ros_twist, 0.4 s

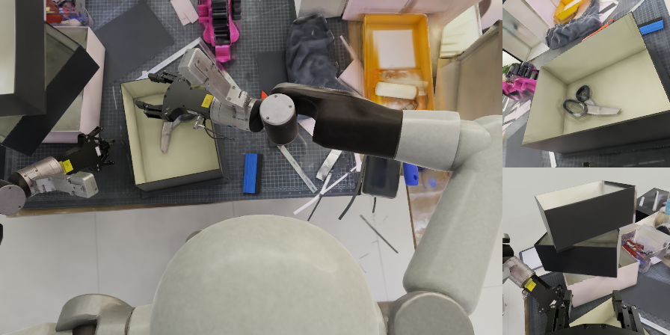R 418 183 288, 32 92 -23, 93 -35 -13, 53. L 370 320 91, 52 -63 -58, -81 -15 -57, 0. Camera 126 3 1062, 18 0 -98, -2 -100 0

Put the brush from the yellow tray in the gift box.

right_twist: {linear: {x: -0.061, y: -0.163, z: -0.182}, angular: {x: -0.87, y: -0.60, z: 0.74}}
right_gripper: {position: 0.053}
left_twist: {linear: {x: 0.000, y: 0.000, z: 0.000}, angular: {x: 0.00, y: 0.00, z: 0.00}}
left_gripper: {position: 0.000}
